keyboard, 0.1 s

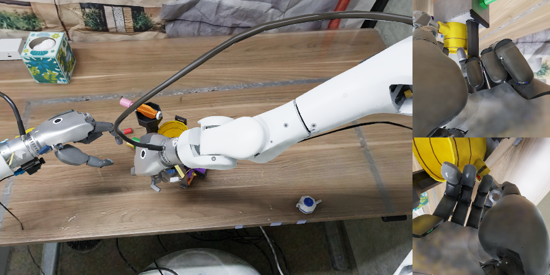R -119 747 378, -7 99 -15, -91 0 41, 24, tips -73 146 234, -74 182 232, -92 134 186, -105 129 163, -107 127 139. L -216 683 407, 51 86 8, 36 -30 88, 39, tips -74 136 220, -73 187 221, -36 153 135, -15 153 131, 1 157 123. Camera 876, 0 84 55, 100 0 0

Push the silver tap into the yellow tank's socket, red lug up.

R> d2 w2 k1 l1 x24 L> z2
